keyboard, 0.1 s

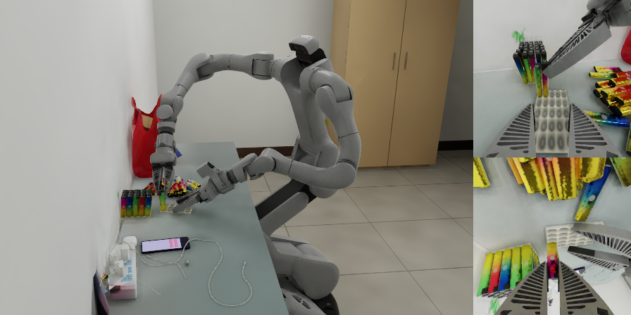R -286 754 1678, 0 70 -71, 98 -13 -12, 19. L -226 807 1672, -85 52 9, 11 0 99, 65. Base. Camera 826, 0 34 94, 100 0 0

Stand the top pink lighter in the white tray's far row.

R> x6 L> x4
